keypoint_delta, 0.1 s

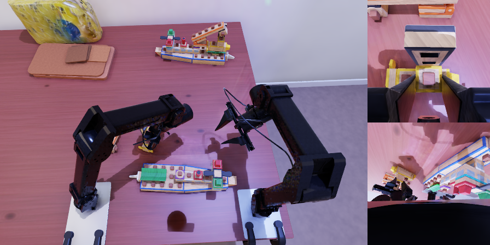R 122 686 313, -72 68 -16, 37 17 -91, 49. L -133 793 378, -46 87 18, 32 -2 95, 31. Camera 851, 0 88 47, 100 0 0

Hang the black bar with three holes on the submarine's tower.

R500500500498499504502501496 L498501499486500467506498526
